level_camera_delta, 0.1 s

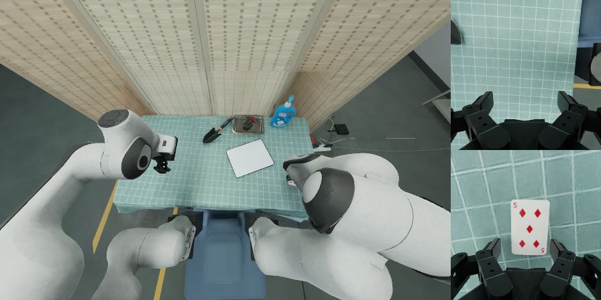R 446 859 132, -1 100 0, 97 1 -23, 66. L -270 575 185, 1 100 -1, -2 -1 -100, 85. Camera 891, -1 92 38, 100 1 0

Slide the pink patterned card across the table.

R501502500500500500499
